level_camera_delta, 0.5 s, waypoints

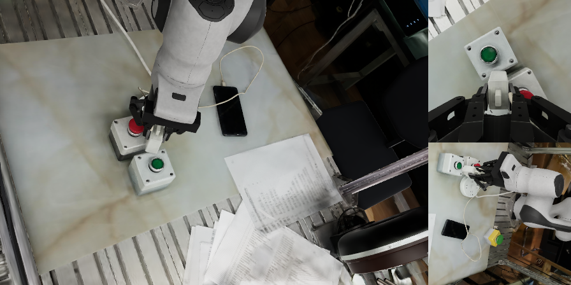R 141 632 344, 5 99 -12, -100 6 6, 25. Camera 749, 35 82 45, 92 -39 0

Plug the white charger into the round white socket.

R499439515501495501476
